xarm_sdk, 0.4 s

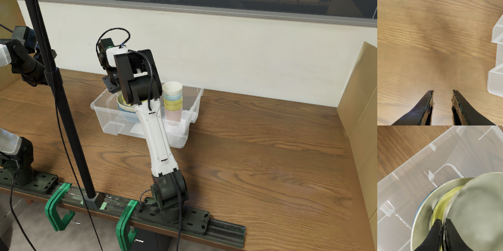R 430 106 150, 51 23 -83, 69 -69 23, 5. L 292 302 225, 62 11 -77, 17 -99 0, 20. Camera -438 -412 728, 76 21 -62, 27 -96 1
right.set_servo_cartesian([429.6, 106.0, 150.4, 164.7, -30.6, 53.2])
right.set_gripper_position(41)
left.set_servo_cartesian([292.2, 301.6, 224.8, 179.8, -39.3, 10.0])
left.set_gripper_position(185)

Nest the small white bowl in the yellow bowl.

right.set_servo_cartesian([422.9, 99.8, 118.0, 165.2, -28.2, 53.0])
right.set_gripper_position(0)
left.set_servo_cartesian([292.2, 301.5, 224.8, 179.8, -39.3, 10.0])
left.set_gripper_position(190)
